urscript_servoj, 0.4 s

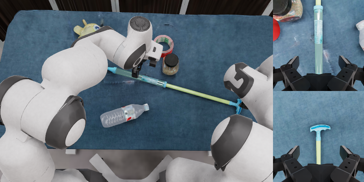R joints -23 -4 -11 -149 -1 145 29, 358 -495 136, 0 1 -100, -95 30 1, 85. L joints -14 18 -17 -120 7 137 26, 498 -51 134, -1 0 -100, -96 29 0, 85. Camera 6 -35 1173, 34 0 -94, -1 -100 0
servoj([-0.4055, -0.0655, -0.1987, -2.6009, -0.0175, 2.5265, 0.4981]) # right
rq_move(1) # right
servoj([-0.2506, 0.3215, -0.3016, -2.0879, 0.1268, 2.3889, 0.4545]) # left
rq_move(0) # left

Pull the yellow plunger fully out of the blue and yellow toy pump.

servoj([-0.4052, -0.0632, -0.1987, -2.5957, -0.0158, 2.5297, 0.4969]) # right
servoj([-0.2506, 0.3175, -0.3016, -2.0927, 0.1267, 2.3889, 0.4545]) # left
